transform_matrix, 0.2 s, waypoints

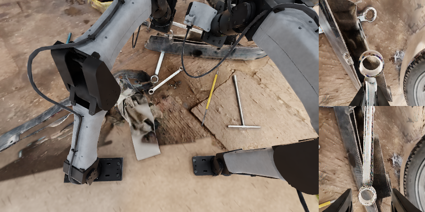R 445 -183 260, 68 2 -73, 70 -31 64, 41. L 539 -56 215, 56 -30 -77, 70 -32 64, 11. Camera 55 1 598, 33 -3 -94, -3 -100 2
right matrix: 0.216 0.702 0.679 0.445 0.950 -0.312 0.020 -0.183 0.225 0.640 -0.734 0.260; gripper: 0.041
left matrix: 0.441 0.700 0.562 0.539 0.897 -0.322 -0.303 -0.056 -0.031 0.638 -0.770 0.215; gripper: 0.011

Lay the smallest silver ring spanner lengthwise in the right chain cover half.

right matrix: 0.221 0.702 0.677 0.449 0.949 -0.314 0.016 -0.181 0.224 0.639 -0.736 0.256; gripper: 0.042
left matrix: 0.444 0.703 0.556 0.539 0.896 -0.328 -0.300 -0.056 -0.028 0.631 -0.775 0.212; gripper: 0.000
